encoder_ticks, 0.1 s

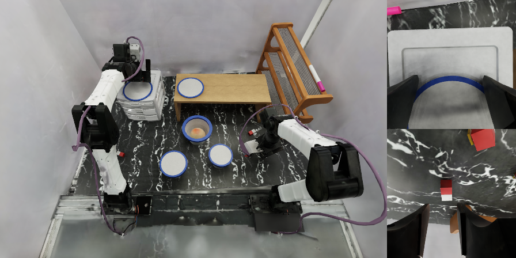R joints 8 83 47 -53 4 -106, 236 -321 58, 2 -6 -100, 92 38 -1, 38. L joints -1 119 109 -31 3 2, 558 283 191, 74 -6 -67, -8 -100 0, 88. Camera -122 11 846, 51 2 -86, 0 -100 -2
2137,2988,2578,1440,2090,846,38,2033,3403,3291,1690,2080,2066,88

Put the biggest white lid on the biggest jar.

2139,2979,2588,1431,2086,848,38,2033,3403,3298,1669,2080,2065,88
